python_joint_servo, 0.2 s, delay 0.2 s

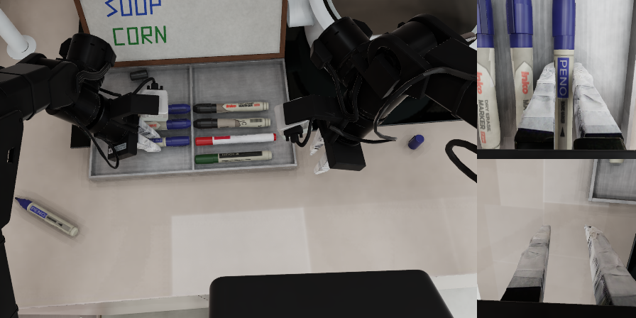R joints 31 126 -114 71 16 -60, 315 -87 94, -15 31 -94, 99 4 -15, 33. L joints -11 126 -87 38 -30 76, 383 177 21, 0 -51 -86, -100 -3 1, 15. Camera 99 39 684, 35 -1 -94, -3 -100 0
right.servo_j([0.546, 2.194, -1.993, 1.231, 0.281, -1.039])
right.gripper.move(0.033)
left.servo_j([-0.187, 2.199, -1.518, 0.660, -0.529, 1.326])
left.gripper.move(0.015)

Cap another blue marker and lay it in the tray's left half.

right.servo_j([0.545, 2.197, -1.994, 1.233, 0.281, -1.040])
right.gripper.move(0.034)
left.servo_j([-0.208, 2.201, -1.518, 0.635, -0.515, 1.301])
left.gripper.move(0.030)
